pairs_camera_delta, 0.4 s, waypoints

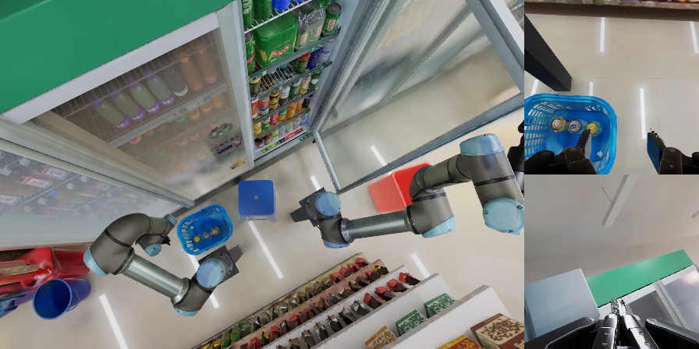R 662 -172 608, 17 -97 -19, 90 8 43, 0. L -618 453 1662, 17 49 86, -86 49 -11, 61. Camera 2397, 0 -21 -98

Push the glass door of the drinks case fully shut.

R: position x=-30 y=+10 z=-2 rotation rx=+0.0 ry=-0.1 rz=+0.1 | L: position x=+0 y=+0 z=+0 rotation rx=-0.1 ry=+0.0 rz=+0.5 grip=-1
